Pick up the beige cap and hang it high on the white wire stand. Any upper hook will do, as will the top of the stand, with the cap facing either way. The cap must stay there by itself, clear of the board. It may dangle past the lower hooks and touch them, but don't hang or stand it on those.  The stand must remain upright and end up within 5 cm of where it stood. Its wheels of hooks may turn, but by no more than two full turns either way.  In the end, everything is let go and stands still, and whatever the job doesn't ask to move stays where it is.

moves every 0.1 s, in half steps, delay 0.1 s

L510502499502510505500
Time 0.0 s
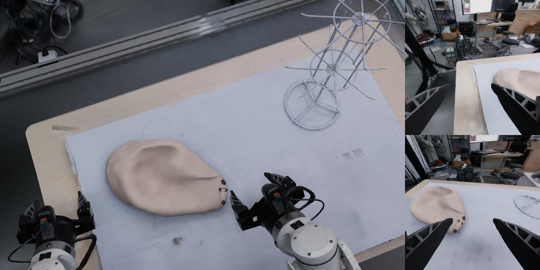C568 R524761329458558569586501551083e584712214 L425758319482556581598500521083e461722193

L520504497501520510500
L529510493499528513500
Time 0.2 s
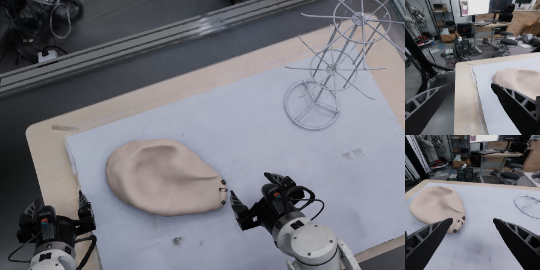C568 R524761329458558569586501551083e584712214 L426758319485554583599502517083e459721192

L532512495501532514500
L532514493503532515500
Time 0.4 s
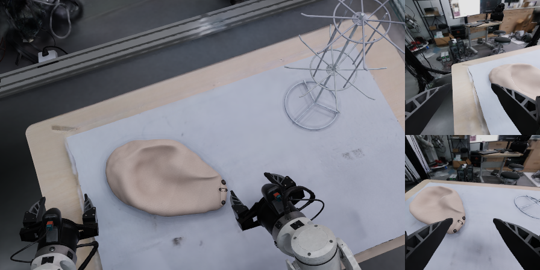C568 R524761329458558569586501551083e584712214 L429758319491553584600507506083e455720189

L532514493502532517500
L534514492500534516500
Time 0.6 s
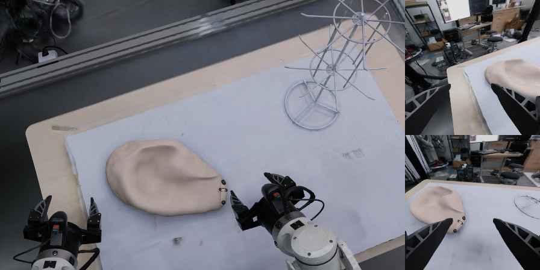C568 R524761329458558569586501551083e584712214 L432759319497552586599513495083e451718187

L533512494500534516500
L531510494502532517500
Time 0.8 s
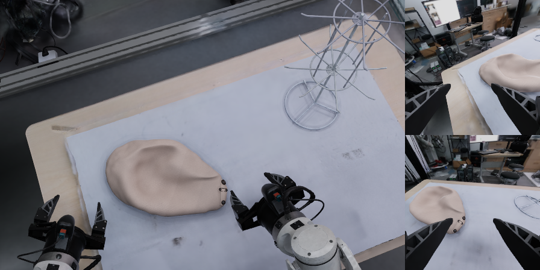C568 R524761329458558569586501551083e584712214 L436760318505551586597519483083e446717186

L532508495503532515500
L533510494503534515495
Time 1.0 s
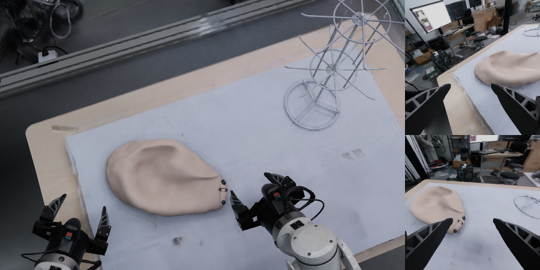C568 R524761329458558569586501551083e584712214 L439761317512551585593525472083e442715185

L531512494502534517495
L531512494502532517500
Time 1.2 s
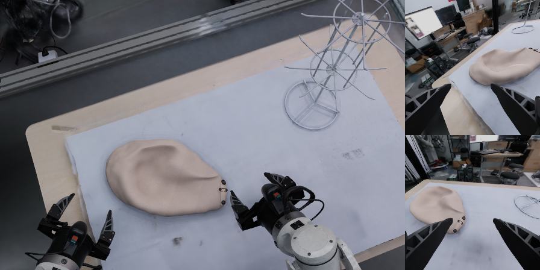C568 R524761329458558569586501551083e584712214 L442762317519551584587530461080e438714185

L531510494502532517500
L531510494502532517500
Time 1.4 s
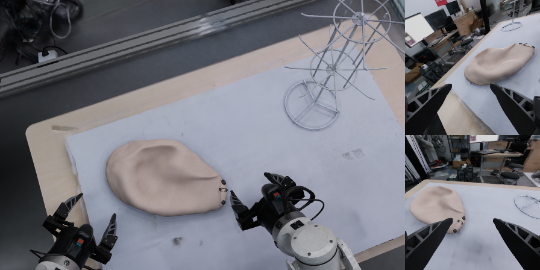C568 R524761329458558569586501551083e584712214 L446763316526551582580536452079e435712186

L531510494503532515500
L531510494501534514500
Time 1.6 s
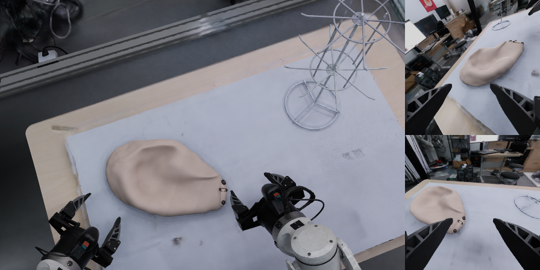C568 R524761329458558569586501551083e584712214 L449763315532552579572541444079e432711188

L531510494502534517500
L528508495502532517500
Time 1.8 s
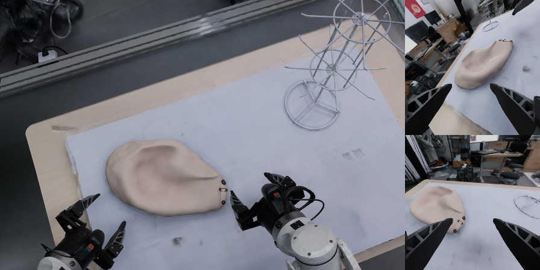C568 R524761329458558569586501551083e584712214 L452764315539554575562545436079e430710190

L532512493502532517500
L528510495502532517500
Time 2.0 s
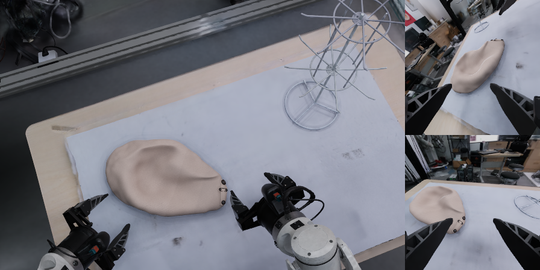C568 R524761329458558569586501551083e584712214 L455765314544556571551549429079e427709192

L528510495501530514500
L515506497501520510500
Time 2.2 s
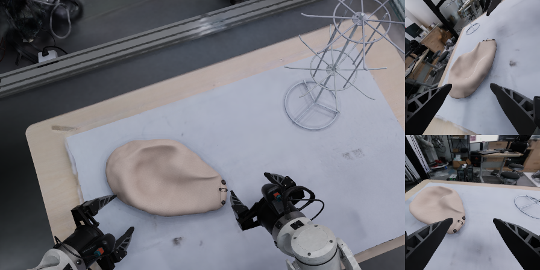C568 R524761329458558569586501551083e584712214 L458766313549558566539553425079e426709194

L514506496501516507500
L514506496501516507500
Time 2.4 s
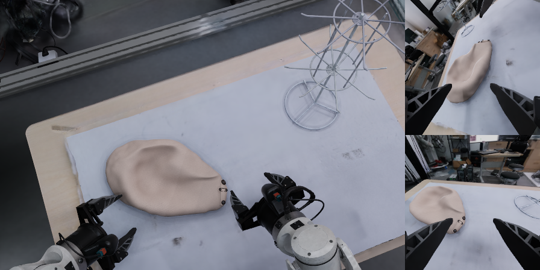C568 R524761329458558569586501551083e584712214 L460767313551559563533554423079e425709196

L515506497502516508500
L512506495502514508500
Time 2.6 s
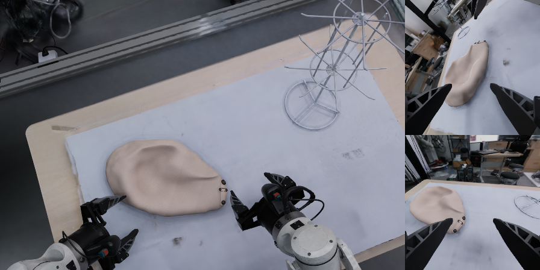C568 R524761329458558569586501551083e584712214 L462767313553560560527555421079e424708197

L512506495500516509500
L513506498500516509500
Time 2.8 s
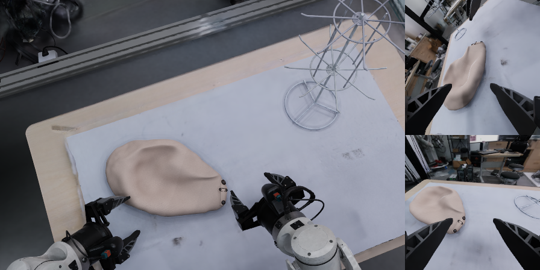C568 R524761329458558569586501551083e584712214 L463767312555561558521557420079e424708198

L510504499502512505500
L505504498
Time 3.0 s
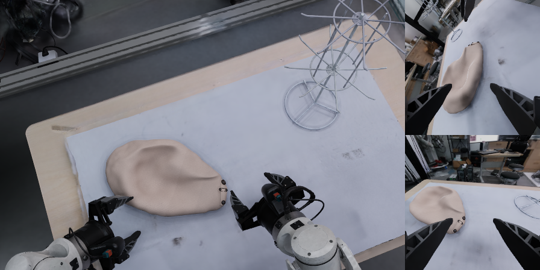C568 R524761329458558569586501551083e584712214 L464768312556562555515557420079e423708200

hold
hold
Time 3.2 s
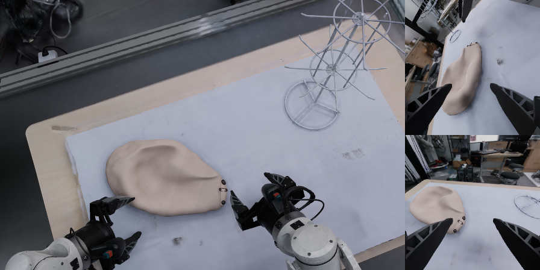C568 R524761329458558569586501551083e584712214 L464768312556562554514558419079e423708200

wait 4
L515514511
L527528522
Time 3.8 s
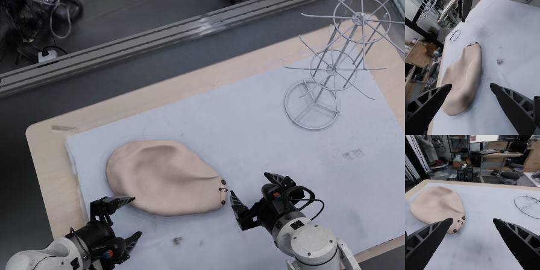C568 R524761329458558569586501551083e584712214 L465769313556563554513558419079e424709201

L531532527
L523528524
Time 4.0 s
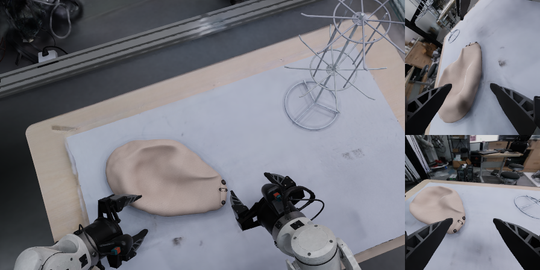C568 R524761329458558569586501551083e584712214 L468772315557563554513557419079e426711204

L519522520
L510514510
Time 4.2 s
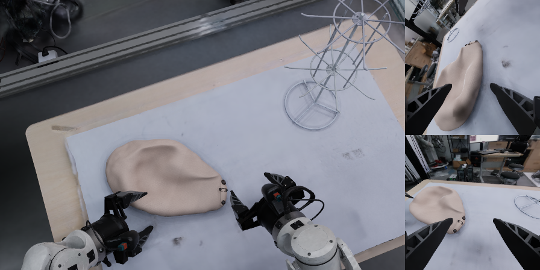C568 R524761329458558569586501551083e584712214 L470774317556563554513557419079e428712206

L507510508
L509510509
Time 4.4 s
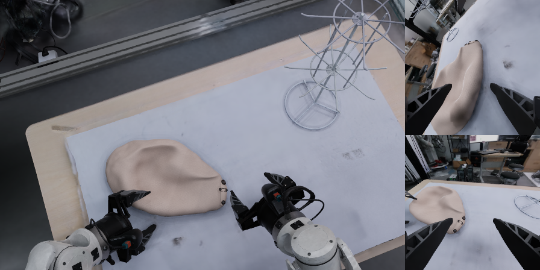C568 R524761329458558569586501551083e584712214 L471776318556563554513557419079e429713207

L512510511
L509510509
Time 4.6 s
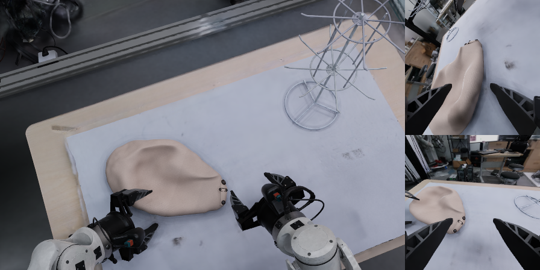C568 R524761329458558569586501551083e584712214 L473777319556563554513557419079e430713208

L507508508
L507508508
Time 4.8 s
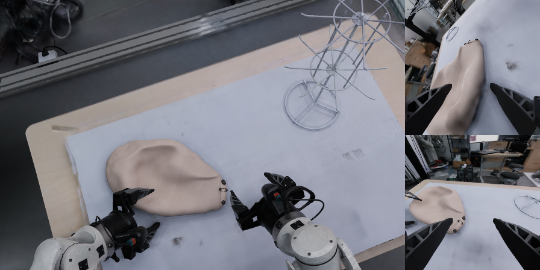C568 R524761329458558569586501551083e584712214 L474778320556563554513557419079e431714209

L507508508
L504506505500498500460
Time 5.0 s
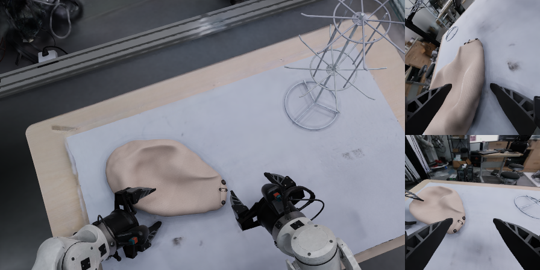C568 R524761329458558569586501551083e584712214 L474779321556563554513557419079e431714210

L501502503500498500460
L500500500500500500460
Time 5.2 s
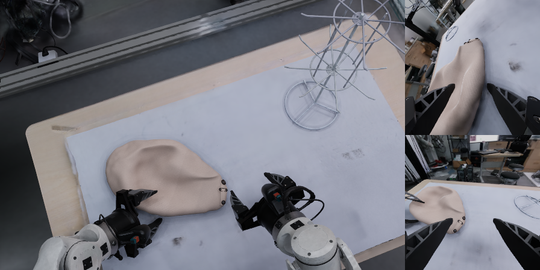C568 R524761329458558569586501551083e584712214 L475779321556563554514557419056e432715211

L500500500500500500460
L500500500500500500460
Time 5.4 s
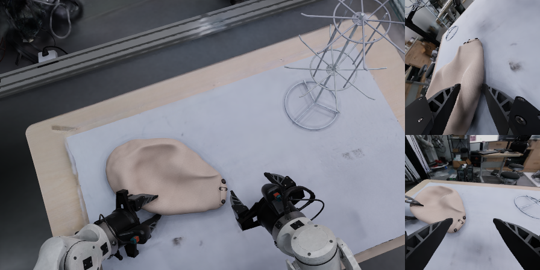C568 R524761329458558569586501551083e584712214 L475779321556563554514557419042e432715211

L500500500500500500460
L500500500500500500460
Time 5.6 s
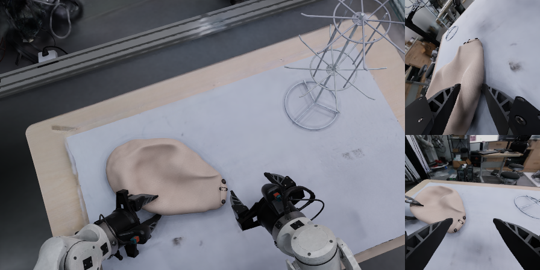C568 R524761329458558569586501551083e584712214 L475779321556563554514557419042e432715211

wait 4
L501478514
L502458529
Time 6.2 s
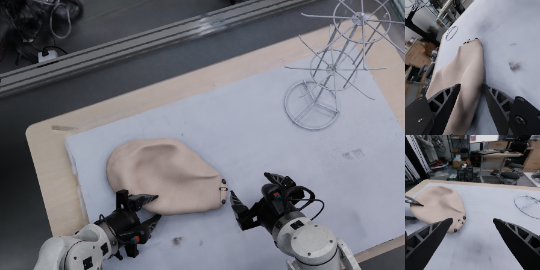C568 R524761329458558569586501551083e584712214 L475779321556563554513557419042e432715211

L510424544
L517404551
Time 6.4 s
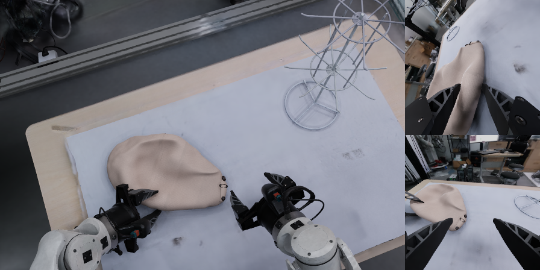C568 R524761329458558569586501551083e584712214 L475775324556564553513556418042e431714213

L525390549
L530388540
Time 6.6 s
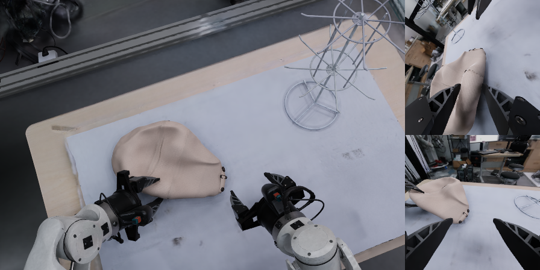C568 R524761329458558569586501551083e584712214 L477765329556564553513556418042e431714216

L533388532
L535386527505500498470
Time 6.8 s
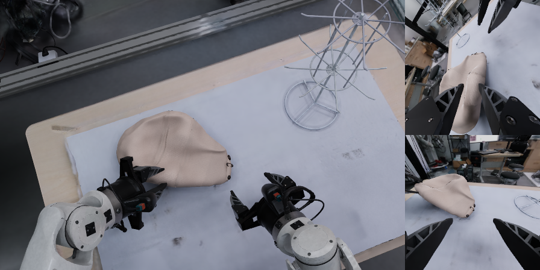C568 R524761329458558569586501551083e584712214 L479757331556564553514556418030e431713219

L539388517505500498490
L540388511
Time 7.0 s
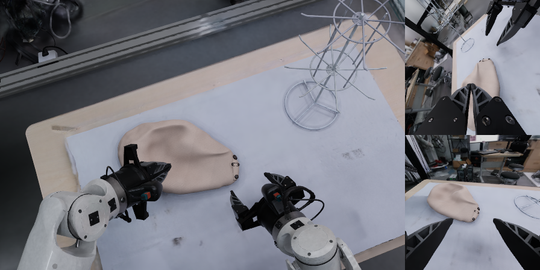C568 R524761329458558569586501551083e584712214 L483744334556563554514557419000e431712223

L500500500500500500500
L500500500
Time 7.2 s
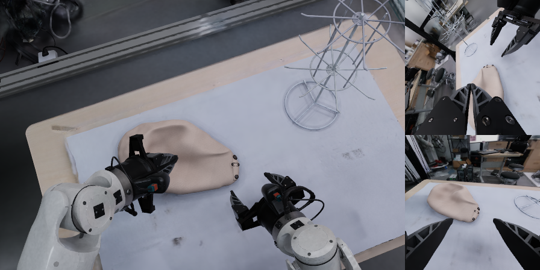C568 R524761329458558569586501551083e584712214 L486736336556562555514558420000e431712225

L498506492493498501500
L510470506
